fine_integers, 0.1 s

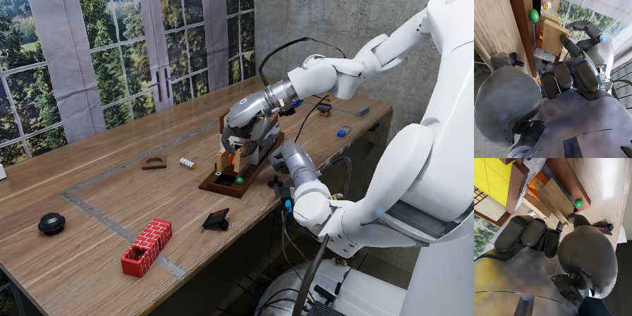R 429 176 105, 8 5 -100, -98 -19 -9, 12, tips -64 -149 226, -63 -170 226, -38 -144 129, -10 -143 128, 2 -156 117. L 340 138 55, 82 -9 -56, 39 -62 68, 71, tips -75 123 224, -74 208 224, -30 148 125, -9 148 127, 6 160 114. Camera -58 863 550, 51 -71 -48, -81 -58 0
42944,17581,10519,-23545,19415,-542,1199,-6399,-14922,22609,-6275,-16959,22562,-3827,-14364,12869,-1046,-14323,12836,170,-15599,11702,34050,13766,5515,22058,9968,11070,7106,-7487,12263,22424,-7441,20794,22423,-3027,14838,12455,-905,14819,12702,645,15989,11371

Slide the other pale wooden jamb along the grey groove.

42998,17496,9607,-23657,19339,-749,0,-6410,-14903,22618,-6274,-16956,22561,-3831,-14371,12860,-1046,-14324,12835,170,-15600,11701,34037,13768,5477,22057,9971,11062,7420,-7464,12320,22429,-7412,20734,22430,-3027,14838,12455,-903,14818,12707,643,15993,11367
